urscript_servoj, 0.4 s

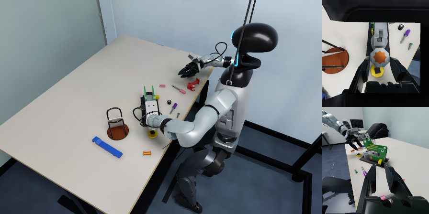R joints -5 -62 4 -14 50 7 47, 273 -109 143, 44 88 -17, 89 -45 0, 20. L joints -42 91 -58 -15 -65 13 -23, 270 176 77, 44 -56 -70, -78 -63 1, 46. Camera -94 711 843, 35 -59 -73, -86 -52 1
servoj([-0.0817, -1.0796, 0.0613, -0.2361, 0.8780, 0.1192, 0.8159]) # right
rq_move(194) # right
servoj([-0.7332, 1.5969, -1.0159, -0.2688, -1.1408, 0.2249, -0.4090]) # left
rq_move(113) # left

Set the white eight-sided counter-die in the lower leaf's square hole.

servoj([-0.7770, 1.5501, -1.0070, -0.2598, -1.1331, 0.2758, -0.4104]) # left
rq_move(254) # left
